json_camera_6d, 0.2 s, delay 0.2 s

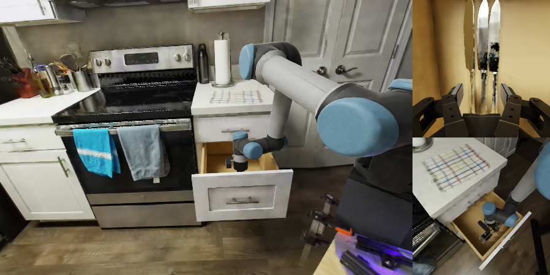R 189 266 1110, 6 96 27, 3 -27 96, 54. Camera 355, -6 -89 -46
{"arm": {"position": [0.189, 0.266, 1.110], "rotation": [-0.998, 0.050, 0.045, 0.030, -0.272, 0.962], "gripper": 0.054}}

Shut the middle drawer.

{"arm": {"position": [0.165, 0.160, 1.042], "rotation": [-0.996, 0.081, 0.037, -0.005, -0.472, 0.881], "gripper": 0.053}}
